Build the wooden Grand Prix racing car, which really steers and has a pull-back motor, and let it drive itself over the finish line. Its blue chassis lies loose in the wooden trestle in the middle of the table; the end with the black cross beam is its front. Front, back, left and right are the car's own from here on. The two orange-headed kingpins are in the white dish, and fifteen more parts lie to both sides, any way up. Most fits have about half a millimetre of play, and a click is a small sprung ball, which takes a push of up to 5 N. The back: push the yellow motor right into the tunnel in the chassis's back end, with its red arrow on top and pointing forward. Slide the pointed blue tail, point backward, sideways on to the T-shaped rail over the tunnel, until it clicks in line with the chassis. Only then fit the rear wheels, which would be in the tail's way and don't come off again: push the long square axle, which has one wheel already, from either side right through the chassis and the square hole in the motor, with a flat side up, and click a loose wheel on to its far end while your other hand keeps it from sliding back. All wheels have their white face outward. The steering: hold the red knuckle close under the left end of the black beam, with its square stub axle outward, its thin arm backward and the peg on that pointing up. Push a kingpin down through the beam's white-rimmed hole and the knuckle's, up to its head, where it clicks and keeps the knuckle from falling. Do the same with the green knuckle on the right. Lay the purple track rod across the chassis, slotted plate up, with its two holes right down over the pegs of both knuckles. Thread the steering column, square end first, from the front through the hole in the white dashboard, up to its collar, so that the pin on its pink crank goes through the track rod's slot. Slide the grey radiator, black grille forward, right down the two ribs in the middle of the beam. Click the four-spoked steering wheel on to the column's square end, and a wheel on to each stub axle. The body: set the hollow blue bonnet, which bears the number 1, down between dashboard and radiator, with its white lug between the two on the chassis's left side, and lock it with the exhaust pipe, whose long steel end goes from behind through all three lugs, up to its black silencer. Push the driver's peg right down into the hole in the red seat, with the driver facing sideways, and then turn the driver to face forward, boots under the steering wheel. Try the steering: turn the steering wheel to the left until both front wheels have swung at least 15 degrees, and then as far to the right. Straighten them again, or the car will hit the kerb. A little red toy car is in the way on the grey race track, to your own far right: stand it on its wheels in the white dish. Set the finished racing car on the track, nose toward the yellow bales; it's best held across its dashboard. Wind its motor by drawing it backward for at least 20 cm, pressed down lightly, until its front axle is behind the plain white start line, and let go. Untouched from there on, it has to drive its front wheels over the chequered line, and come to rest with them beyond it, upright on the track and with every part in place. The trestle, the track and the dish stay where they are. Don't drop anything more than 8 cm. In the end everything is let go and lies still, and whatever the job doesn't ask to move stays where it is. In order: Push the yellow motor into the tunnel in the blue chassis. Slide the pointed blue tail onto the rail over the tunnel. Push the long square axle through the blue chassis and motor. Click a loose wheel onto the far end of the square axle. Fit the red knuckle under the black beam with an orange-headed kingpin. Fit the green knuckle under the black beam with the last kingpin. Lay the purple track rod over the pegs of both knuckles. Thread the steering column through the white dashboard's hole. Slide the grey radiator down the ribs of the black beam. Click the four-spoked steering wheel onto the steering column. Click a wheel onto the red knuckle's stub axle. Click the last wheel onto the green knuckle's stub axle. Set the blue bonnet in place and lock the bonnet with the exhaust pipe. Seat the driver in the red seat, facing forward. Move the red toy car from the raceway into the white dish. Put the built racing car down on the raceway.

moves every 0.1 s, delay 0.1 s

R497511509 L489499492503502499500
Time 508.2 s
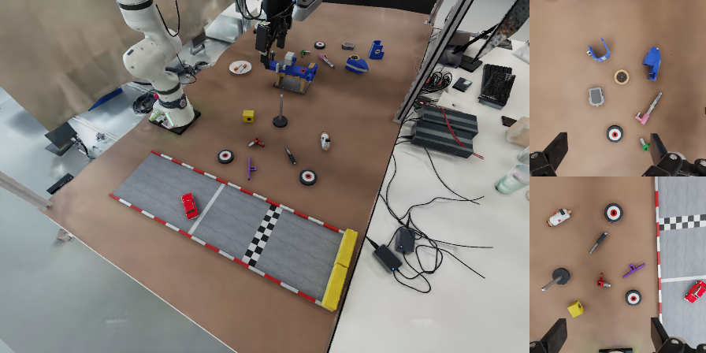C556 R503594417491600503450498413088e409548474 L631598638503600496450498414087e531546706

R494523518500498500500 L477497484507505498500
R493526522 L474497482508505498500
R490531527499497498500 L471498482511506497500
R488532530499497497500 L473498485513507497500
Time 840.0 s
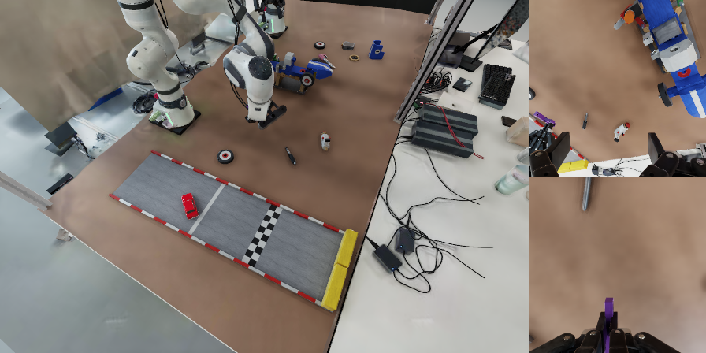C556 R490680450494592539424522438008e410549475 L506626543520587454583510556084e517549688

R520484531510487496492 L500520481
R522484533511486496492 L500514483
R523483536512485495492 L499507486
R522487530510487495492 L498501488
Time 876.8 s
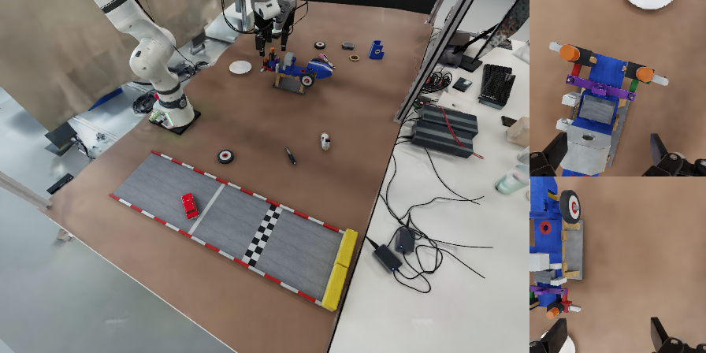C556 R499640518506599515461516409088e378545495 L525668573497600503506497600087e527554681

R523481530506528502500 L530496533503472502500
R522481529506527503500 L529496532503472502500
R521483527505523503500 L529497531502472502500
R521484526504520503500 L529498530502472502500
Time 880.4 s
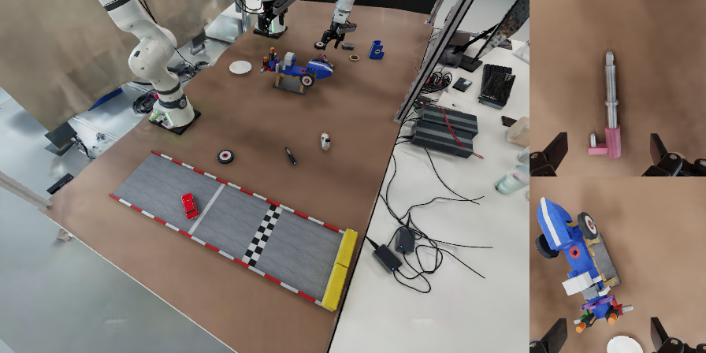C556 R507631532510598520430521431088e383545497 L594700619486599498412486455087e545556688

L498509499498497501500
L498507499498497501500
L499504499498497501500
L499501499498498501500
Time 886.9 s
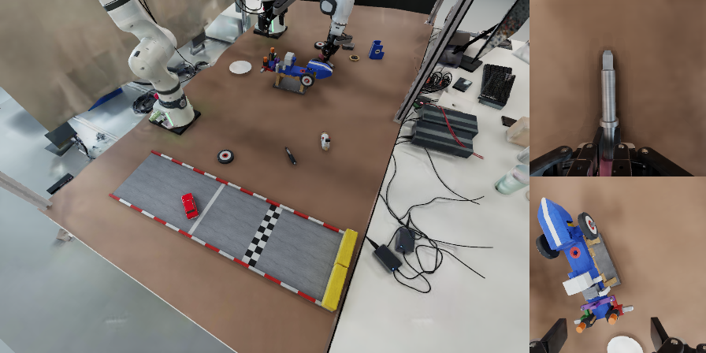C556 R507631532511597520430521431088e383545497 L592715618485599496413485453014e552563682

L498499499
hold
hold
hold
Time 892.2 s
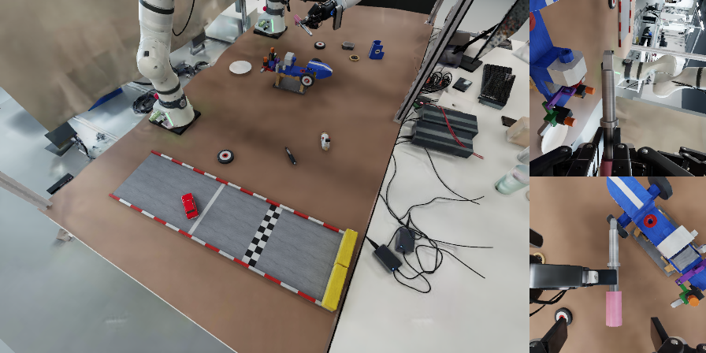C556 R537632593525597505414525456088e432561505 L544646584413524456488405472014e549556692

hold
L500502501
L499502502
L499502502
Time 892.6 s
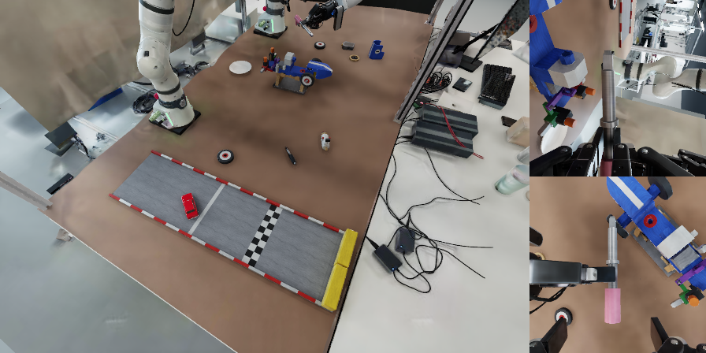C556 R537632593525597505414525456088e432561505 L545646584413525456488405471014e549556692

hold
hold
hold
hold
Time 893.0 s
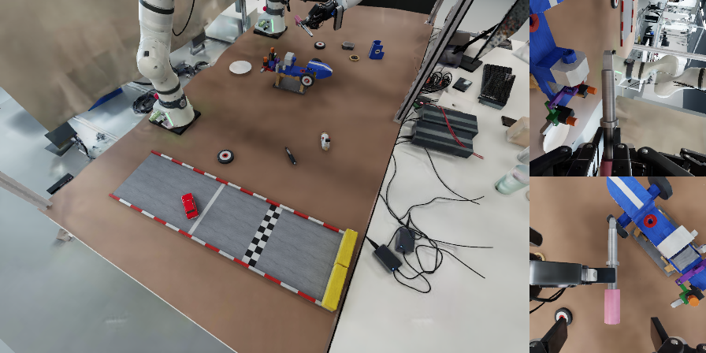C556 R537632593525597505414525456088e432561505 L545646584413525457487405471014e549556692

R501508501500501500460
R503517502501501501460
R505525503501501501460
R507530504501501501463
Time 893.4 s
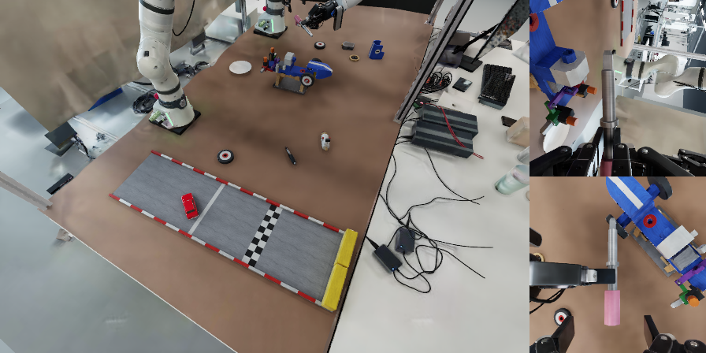C556 R537633592524597505413524457067e433562506 L544646584413525457487405471014e549556692

R507529506501501500473
R507522507501501499482
R506518507502501498491
R506514507502501497500
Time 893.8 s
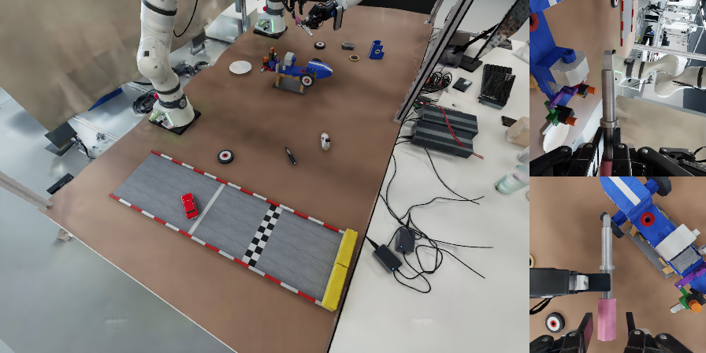C556 R538640592522597504413522457039e435563506 L544646584413525457487405471014e549556692

R506513506502501497500
R506513506502501497500
R505514506
R505514506
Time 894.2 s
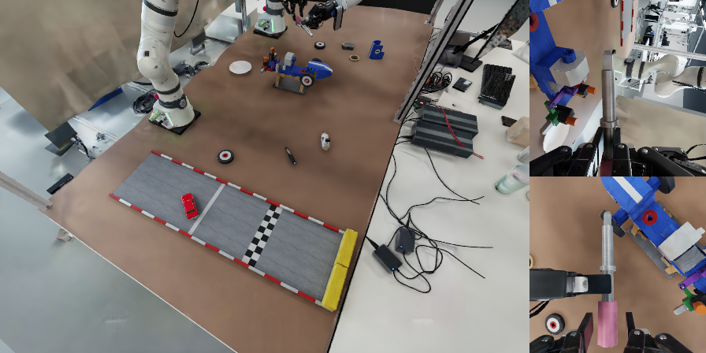C556 R539643593523597505413523457039e436564506 L544646584413525457487405471014e549556692

R504512505
R504509505
R503506505
R503505505
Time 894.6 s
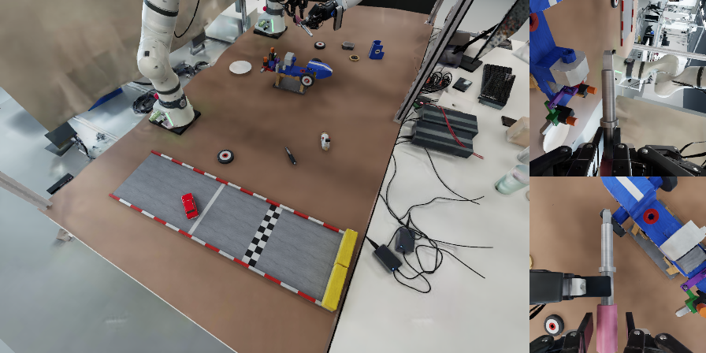C556 R539645593523597505413523457039e437565507 L544646584413525457487405471014e549556692

R502504505
R502504505
R501504504
R501504502500501499461
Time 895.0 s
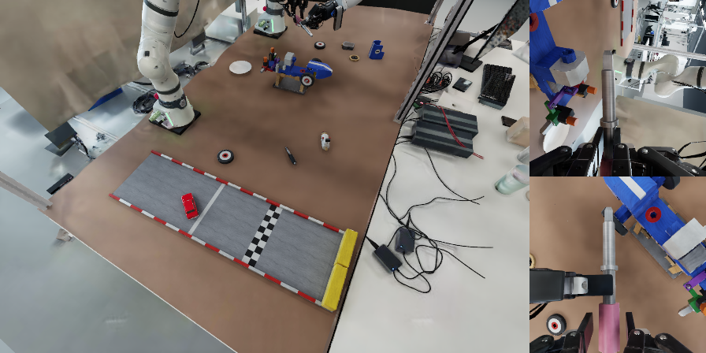C556 R540645594525597506413525458039e437565507 L544646584413525457487405471014e549556692

R501502501500500500461
R501500500500500500463
R501499500500500500473
R500499500500500500478
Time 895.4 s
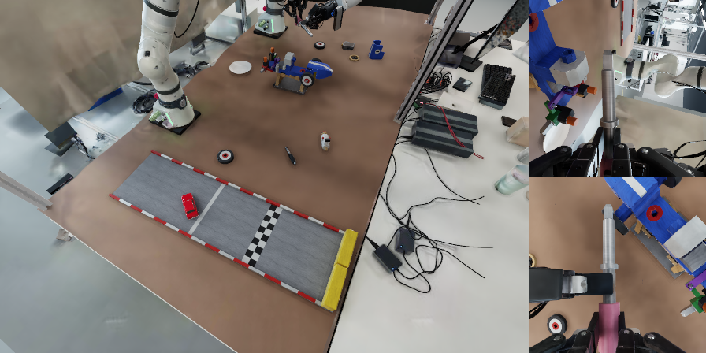C556 R540646594525597506413525458023e437565507 L544646584413525457487405471014e549556692

R500499500500500500478
R500499500500500500478
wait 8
L500500500500499500516
L500500500500499500516
L500500500500499500516
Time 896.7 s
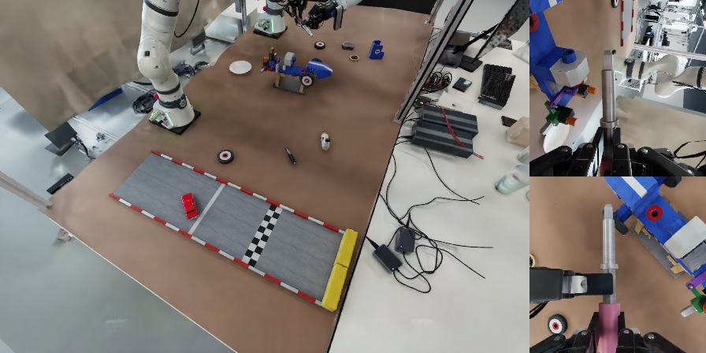C556 R540646594525597506413525458023e437565507 L545646584413525457487405471022e549556692

L499500500500500500508
L498500500
L498500499
L498500499
hold
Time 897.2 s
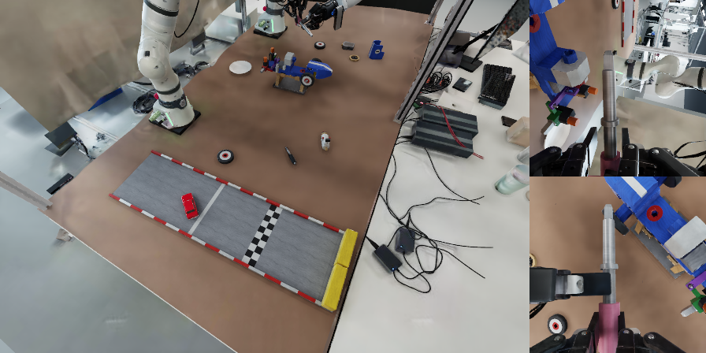C556 R540646594525597506413525458023e437565507 L544646584414526457487405470030e549556692

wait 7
R487503497498497501490 L513495506
R475507494496493501490 L526492512
R472508493495492501490 L529491513
R463510489493489500490 L538488516502501500540
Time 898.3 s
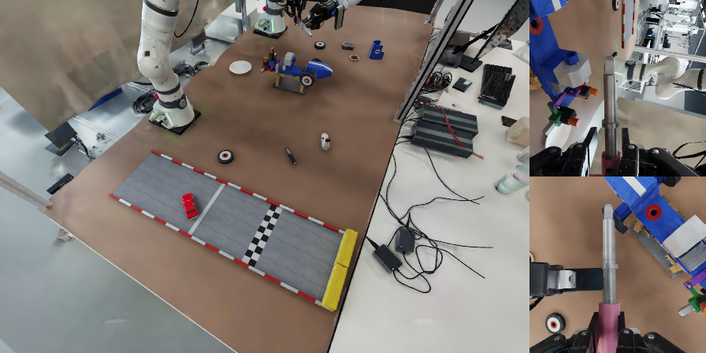C556 R537647594524597505414524455023e435564507 L548646585415526455487405470030e549556693

R458512486491486500490 L542486517505502498540
R461511484491486500490 L538487516506503498540
R459513482491484499490 L524493504511503496540
R457514480490482499490 L508499493516503495536
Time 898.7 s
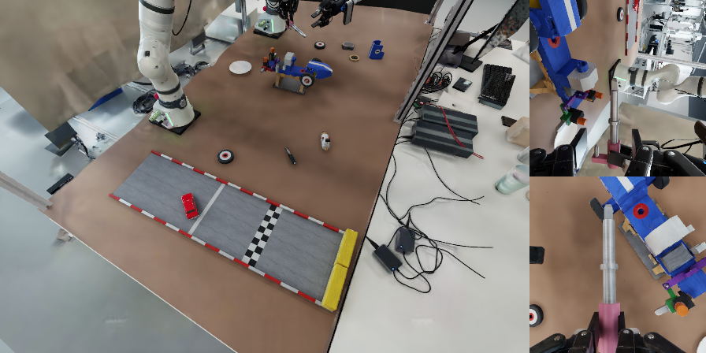C556 R526650593523597500419519444023e430560506 L559643588417531454484407467061e550556694

R462513481492484499490 L499503488516503495527
R460515481492484499490 L493508482517502492517
R459516480492483500490 L492511480518501491508
R461516481492484500490 L493511482517501491500
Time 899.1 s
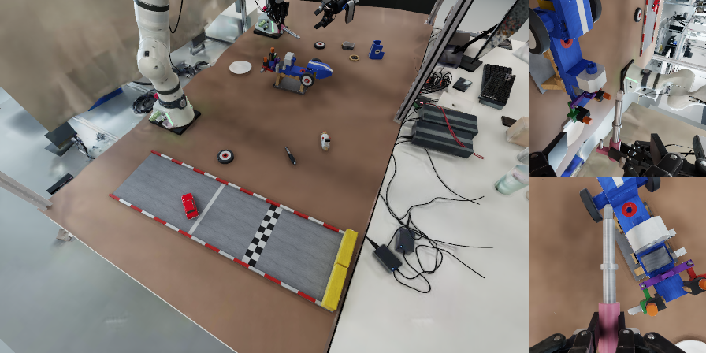C556 R515654590522597495428513431022e424556505 L557644583418542460479414454087e549556692

R460518480492483500490 L493511483517500491500
R458519480493483500490 L494512483518500490500
R460519480493483500490 L495512484517500491500
R460522478493483501490 L494512483517500491500
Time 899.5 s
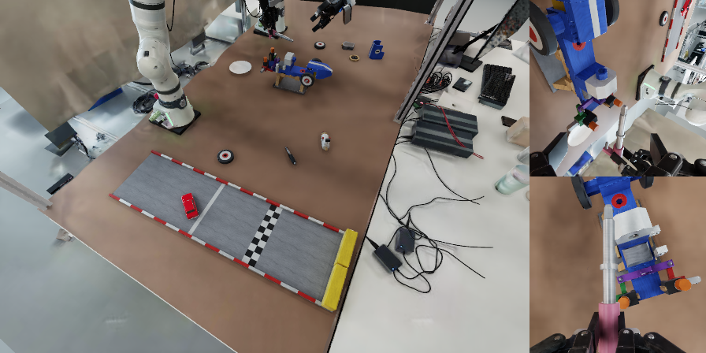C556 R504659587522597491439506421022e418553504 L553647578423554467472424441087e546556689

R460525478494483501490 L493513482517500491500
R462526478494483502490 L494514482517499491500
R470532477495484502490 L493517479519499490500
R479538476496485502490 L492520477520499490500
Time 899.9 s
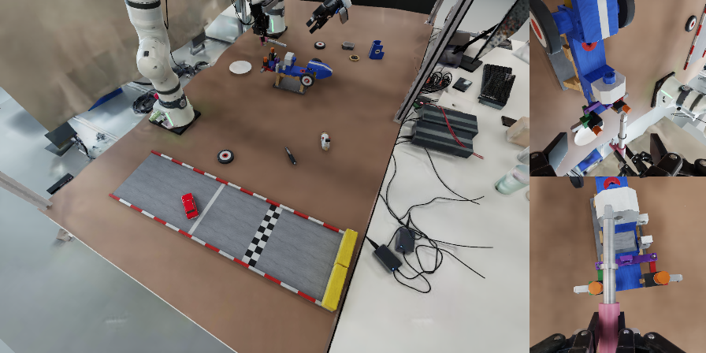C556 R493667582521597488451499413022e414551504 L549649574428565476467437430087e544557686

R488533480497488501490 L495518479517499491500
R500530483498491501490 L494521477518499491500
R508527487499494500490 L493523476520499490500
R510520493500496500490 L492527475522498488500
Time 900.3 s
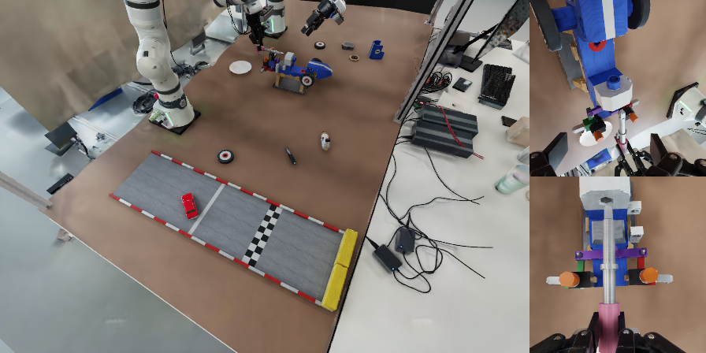C556 R491675577521597486458496409023e414551503 L543653569435575487462454420087e543559680

R507515496501497500490 L489528473524498487500
R504510499502497500490 L488530475525498487500
R502505501501497500490 L489531478526498487500
R502504500 L492532483524498489500
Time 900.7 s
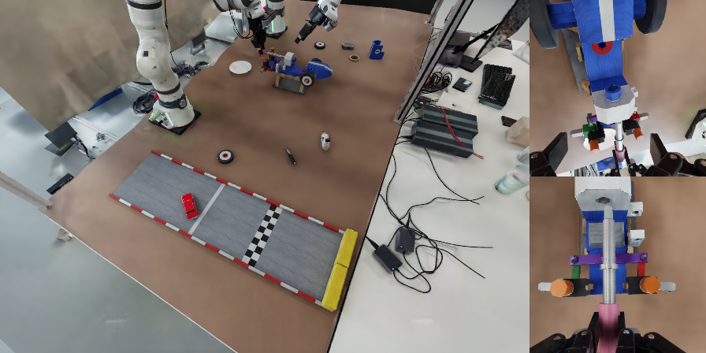C556 R492678576520597486458496409022e417552503 L536660562446584503459477412087e541565670

R501503500 L497531488521498491500
R501504500 L501529492517499492500
R500503500 L505524495514499494500
R499503499 L507520498511499495500
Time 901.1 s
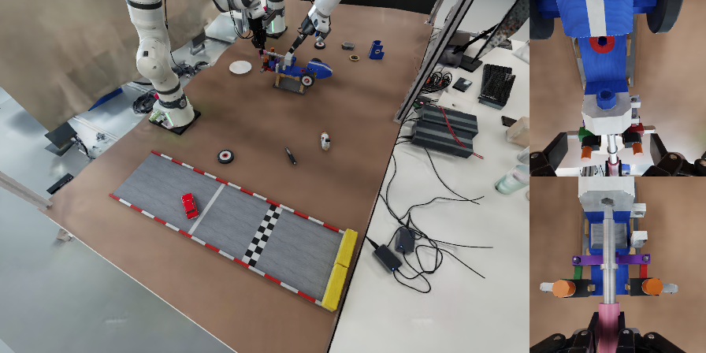C556 R493678576521597487460496408022e417552503 L531667559452586515460493409087e540572662

L509516500508500496500
L509515502506500497500
L509514504505500497500
L508514504505500498500
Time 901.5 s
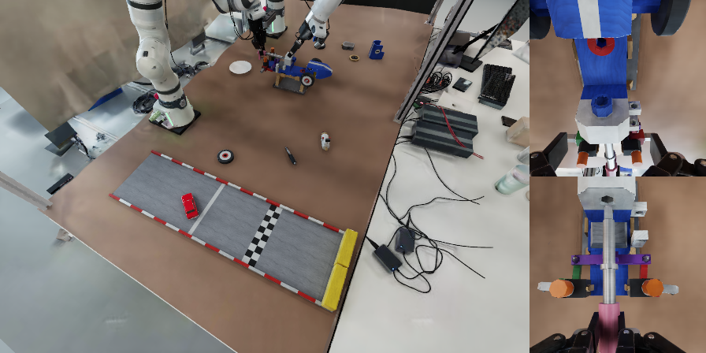C556 R493679576521597487461496408022e417552503 L530670558453586518460497408087e540575659

L507515505505500497500
L508515504505500497500
L508513504504500497500
L510511504504500497500
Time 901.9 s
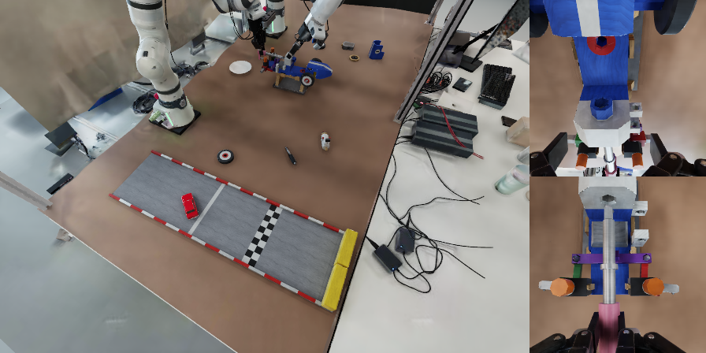C556 R492679576521597487461496408022e417552503 L529671559453586519460498408087e540576658

L511509503503500497500
L511509503503500497500
L511509503503500497500
L509508502503500498500
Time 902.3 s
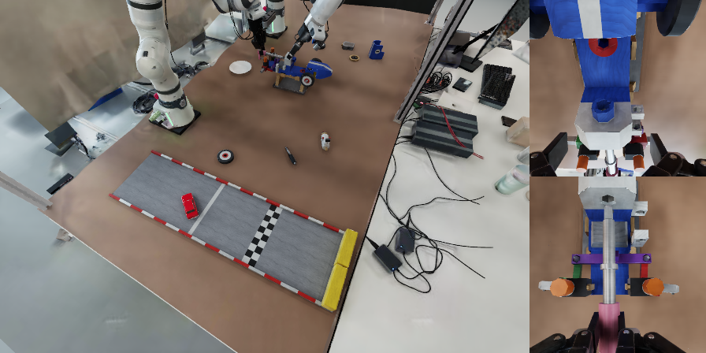C556 R493679576521597487461496408022e417552503 L530672559454587520460500408087e540576658

L505505501
L502502499
L500499499
L500497499
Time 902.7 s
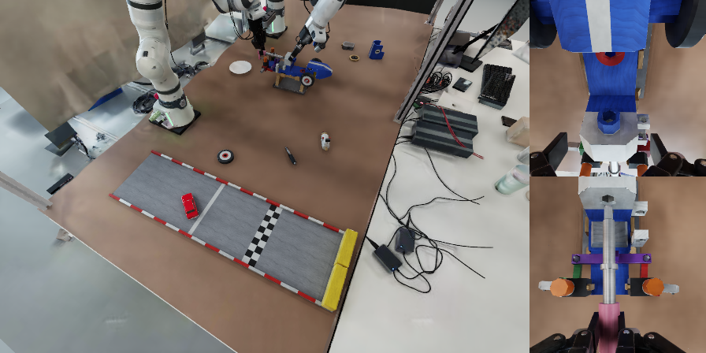C556 R493679576521597487461496408022e417552503 L531674559455587521460502408087e540577657

L500497500
hold
hold
hold
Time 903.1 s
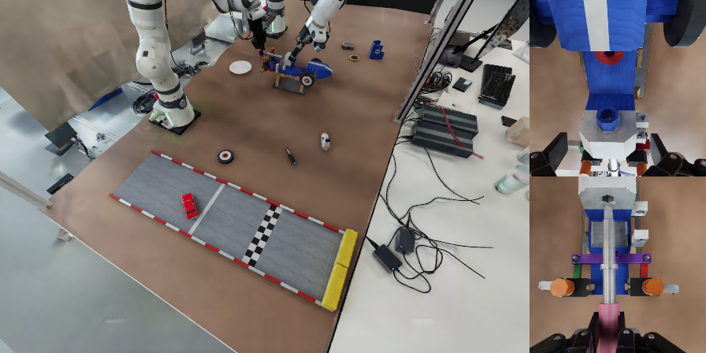C556 R493679576521597487461496408022e417552503 L532673559455587521460502408087e540578657

hold
R501499500499501500490 L496505503498500501500
R502499499497501501490 L493510505497500502500
R503499499496501501490 L490514506497500502500
R504498499494501502490 L489516506497500502500
R504499502495501501490 L490512504496500502500
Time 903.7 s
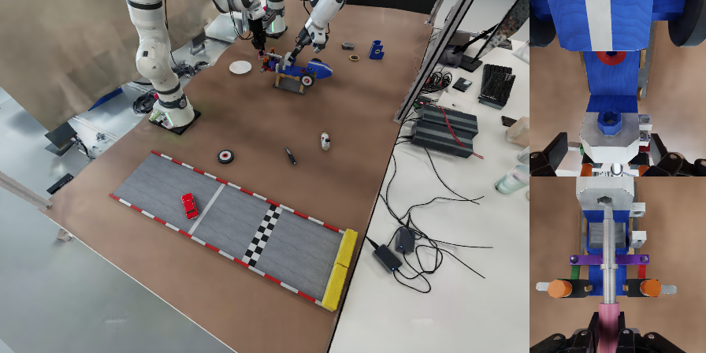C556 R493678575521597485461494408022e417552503 L531676561455586522460503408087e540578657

R504500504497501501490 L490510502496499502500
R502502506 L490509501496499502500
R502504505 L490508501496499502500
R502504505 L490506501496500502500
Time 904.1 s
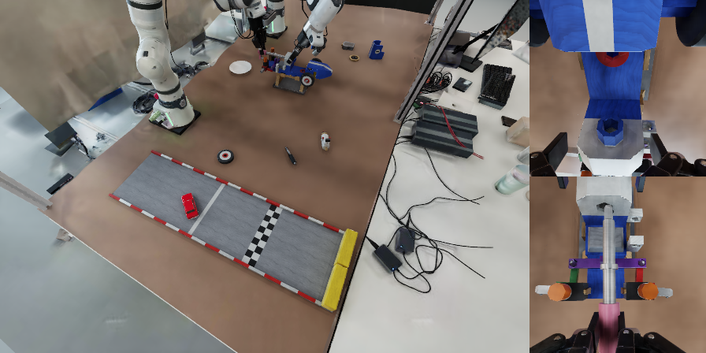C556 R493677575521596483461493408022e417552503 L530679561455586522460503408087e540578657

R502504505 L491504500496500502500
R502503505 L492502500496499502500
R502503504 L494501499496499502500
R502502501 L494500499496499502500
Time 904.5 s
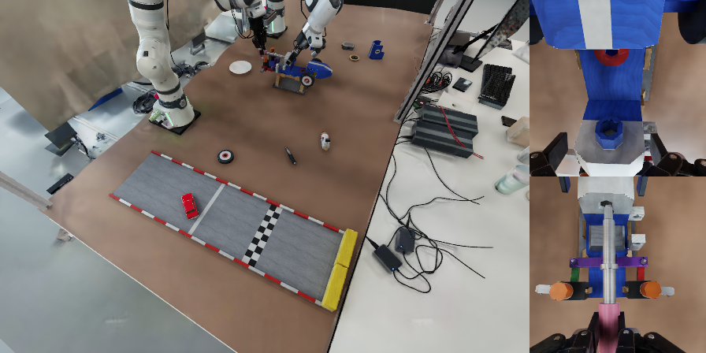C556 R493678576520596482460491409022e419553504 L529680562455587523460503408087e540578657

L494500499496499502460
L494499501496500502460
R500499499 L496498503498500502460
R499498499 L498497505499500501460
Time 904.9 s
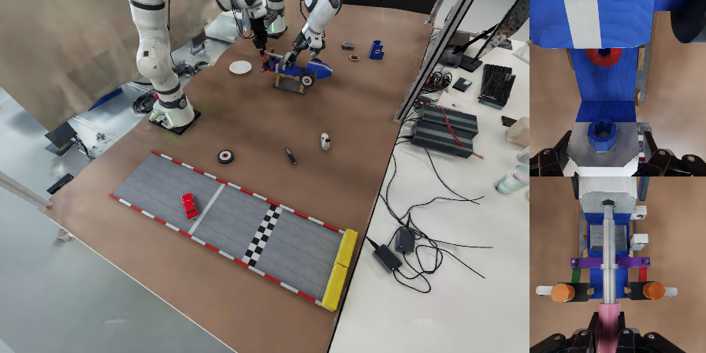C556 R494679576519596482460491409022e420554504 L528681561454587520460500408065e540577657

R499498499 L497498501499499501460
R499498499 L497498500500499500460
R499498498 L497498500500500500460
R499498498 L497498500
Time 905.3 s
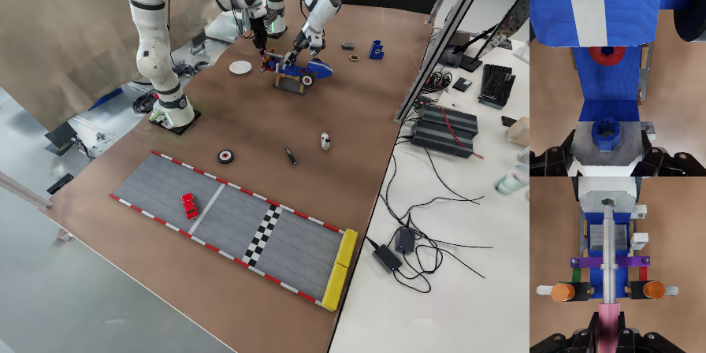C556 R494679576519596482460491409022e420554504 L528681562454587519460499408065e540576658

R499498498 L497498500
R499498498 L497498500
R499499498 L497498500
R499499498 L497498500
R499500498 L497498500
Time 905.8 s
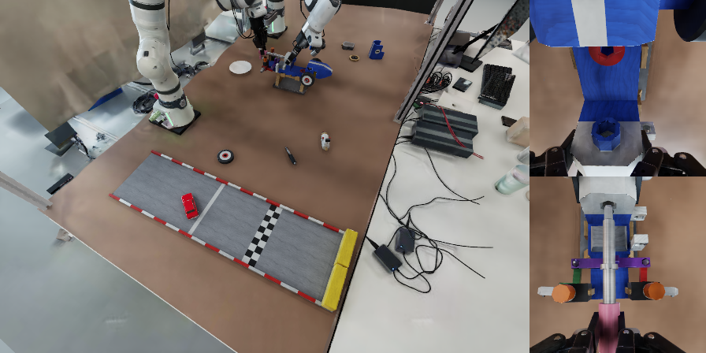C556 R494678576520596482460491409022e420554504 L528681562454587519460499408065e540576658

R498501498 L497498500
R498501498 L498498500
R498501499 L498501500
L498504500
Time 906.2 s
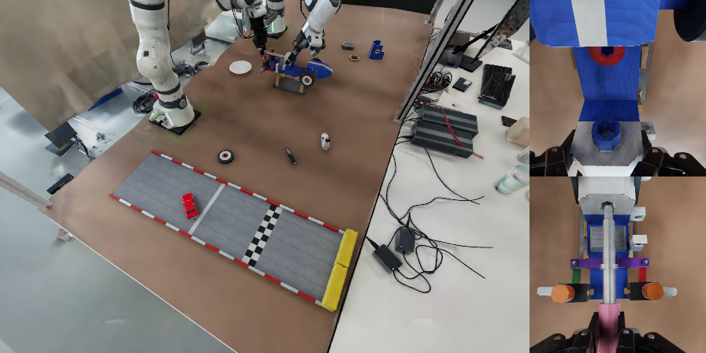C556 R494678576520596482460491409022e420553504 L528681562454587519460499408065e540576658

L498506500
L498506500
L498506500
L498506500
L498506500
L498506500
L498506500
L498506500
L498506500
R499501501 L498506500
R499501502 L498506500
R498501503 L498506500
R497501503500499500490 L498506500
R499501502 L498506500
R501501501 L498506500
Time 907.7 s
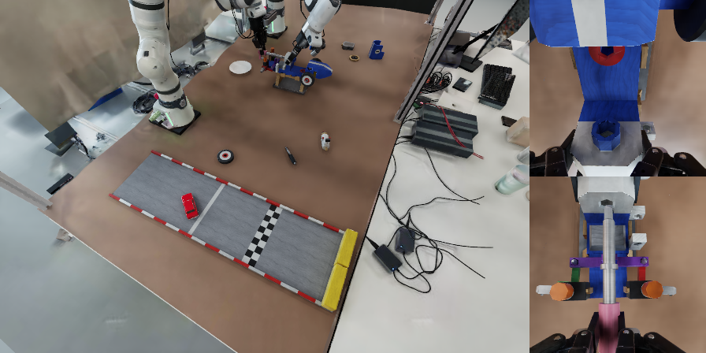C556 R493678576520596482460491409022e419553504 L528681562454587519460499408065e540576658

R502501500 L498506500
R502501500 L497506500
R502501500 L497506500
R502501500 L498506500
R502501500 L498506500
R502501500 L498506500
R502501500 L498506500
R502501501 L498506500
R502501501 L498506500
R502501501 L498506500
R502501501 L498506500
R502501501 L497506500
R501501501 L498506500
L498506500
L498506500
L498506500
L498506500
L498506500
L498506500
L498506500
L498506500
R503499500 L498506500
R505499499500500499490 L498506500
R507499498 L498506500
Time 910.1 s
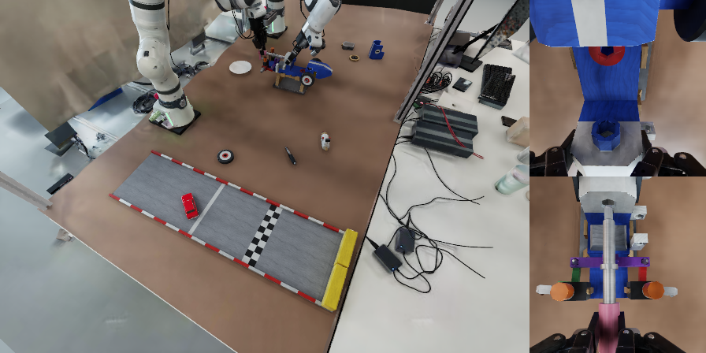C556 R494679576520596482461491408022e420553504 L528681562454587519460499408065e540576658

R509500496 L498506500
R508500496 L498506500
R509500496 L498506500
R509500497 L498506500
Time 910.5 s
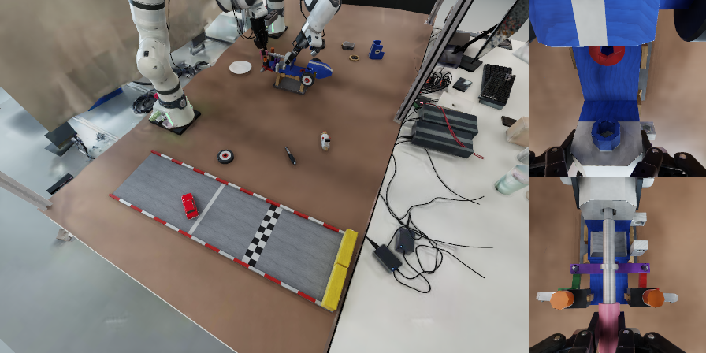C556 R496678575521596482461491408022e420554504 L528681562454587519460499408065e540576658

R509500497 L498506500
R509500497 L498506500
R509500497 L498506500
R508500497 L498506500
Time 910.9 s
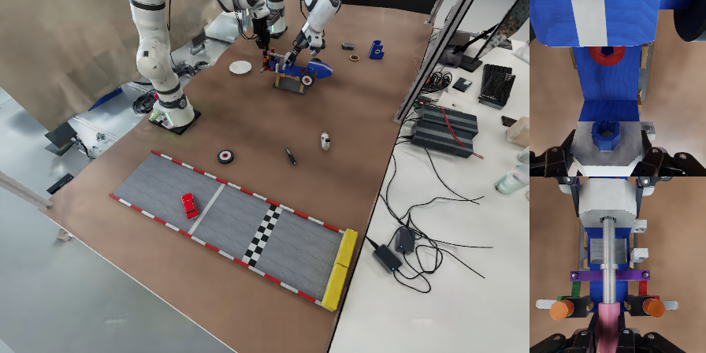C556 R499678574521596482461491408022e421554504 L528681562454587519460499408065e540576658

R508500497 L498506500
R509499496 L498506500
R509499496 L498506500
R509499496 L498506500
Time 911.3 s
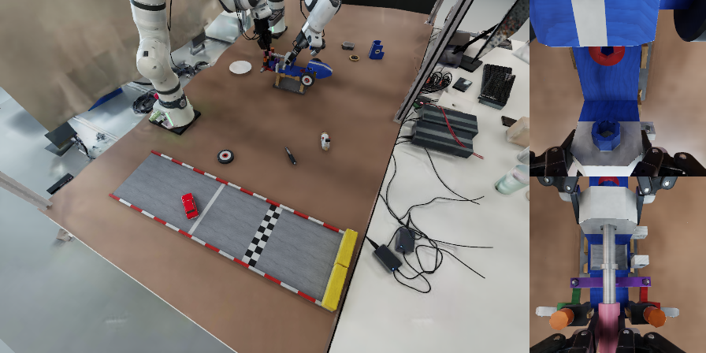C556 R501678573521596482461491408022e422554503 L528681562454587519460499408065e540576658

R509499496 L498506500
R509499496 L498506500
R509499496 L498506500
R509499495499500499490 L498506500
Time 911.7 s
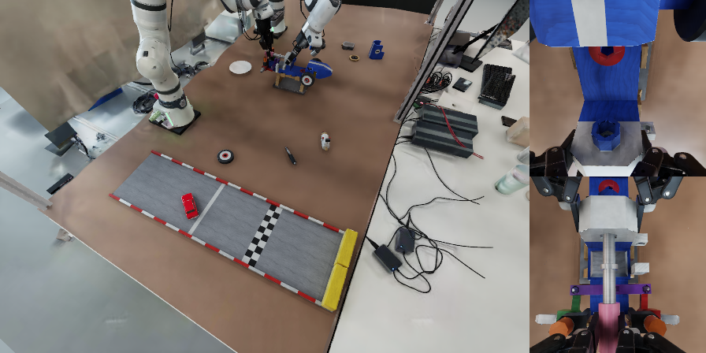C556 R503678572521596482461491408022e423555503 L528681562454587519460499408065e540576658

R509499496 L498506500
R509499496 L498506500
R509499496 L498506500
R509499496 L498506500
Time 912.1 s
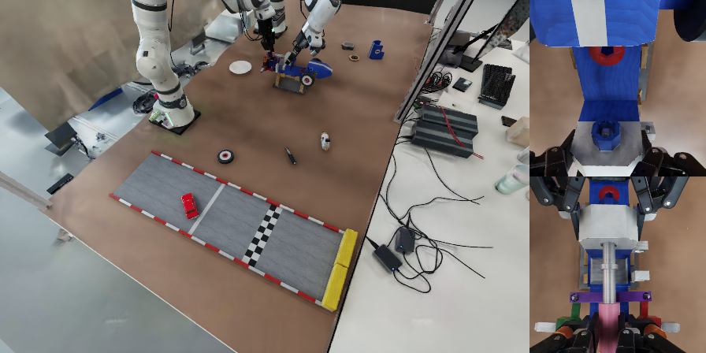C556 R505678571522596482461491408022e424555503 L528681562454587519460499408065e540576658

R510499495 L496506501
R511498494 L495506501
R511498494 L494506501501500501490
R512498494 L493506502
